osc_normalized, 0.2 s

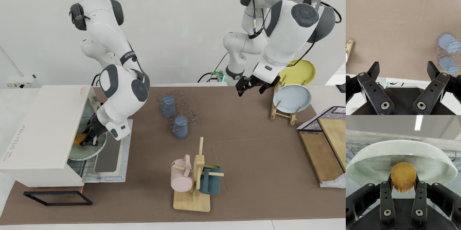R 654 -380 252, 6 -71 -70, 100 9 -1, 41. L 519 277 348, -15 -4 -99, 14 -99 2, 88. Camera 1051 -58 916, -61 3 -80, 4 100 1

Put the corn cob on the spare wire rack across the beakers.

[-0.004, -0.004, 0.002, 0.002, 0.006, 0.008, 0.96, 0.000, 0.000, 0.000, 0.000, 0.000, 0.000, -1.00]
